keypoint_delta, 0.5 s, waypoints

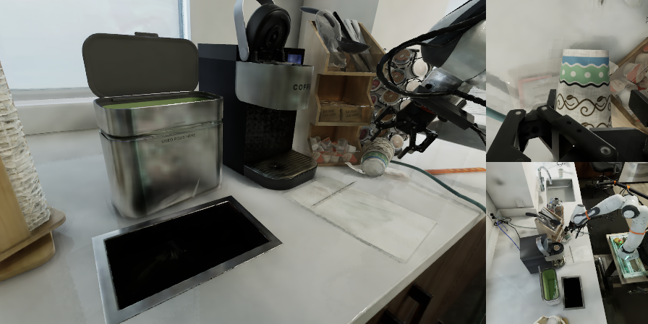R 414 241 658, -37 91 18, -82 -42 40, 83. Camera 319, 2 41 91, 100 -5 0

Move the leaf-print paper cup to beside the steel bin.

R479549501503501502504502504
